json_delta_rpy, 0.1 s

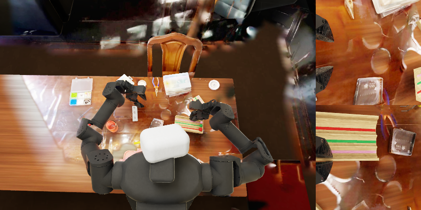R 374 -196 90, 3 41 -91, 99 -10 -1, 5. L 478 121 87, -12 -49 -87, -97 22 0, 44. Camera -5 8 1345, 35 1 -94, 2 -100 -1

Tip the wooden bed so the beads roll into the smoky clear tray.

{"right": {"position": {"x": 0.3, "y": 0.7, "z": 1.5}, "grip": 0.00}, "left": {"grip": 0.48}}
